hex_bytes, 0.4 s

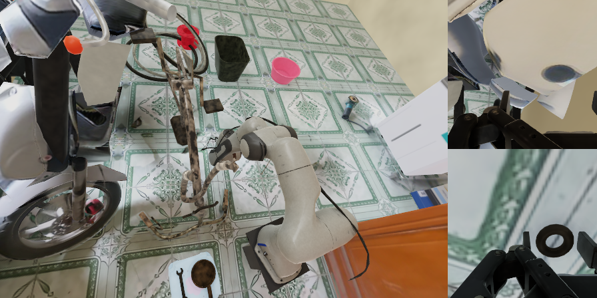R 174 1208 623, -6 99 10, -85 0 -52, 55. L -786 389 -22, -16 89 43, -94 0 -35, 87. Camera 1218, 16 86 49, 98 -19 0

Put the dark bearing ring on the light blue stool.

7FF8057F77FA7FF7EDE40800800800800800800014
